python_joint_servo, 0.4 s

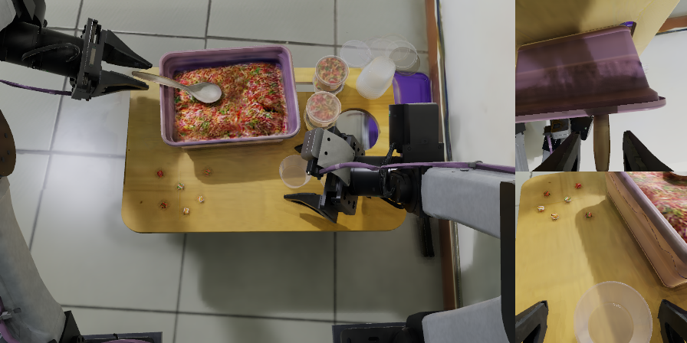R joints 1 96 28 3 -55 -59, 261 -85 41, 22 83 -52, 96 -26 -1, 74. L joints 9 136 104 -81 60 -56, 406 147 96, -5 -89 -46, 99 -12 12, 28. Camera 55 2 717, 30 -3 -95, -4 -100 2
right.servo_j([0.025, 1.668, 0.480, 0.060, -0.966, -1.035])
right.gripper.move(0.074)
left.servo_j([0.157, 2.373, 1.810, -1.407, 1.050, -0.985])
left.gripper.move(0.028)

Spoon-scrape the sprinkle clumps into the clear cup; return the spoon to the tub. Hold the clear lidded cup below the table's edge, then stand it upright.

right.servo_j([0.032, 1.686, 0.471, 0.114, -0.930, -1.014])
left.servo_j([0.143, 2.370, 1.795, -1.375, 1.046, -0.990])
left.gripper.move(0.027)
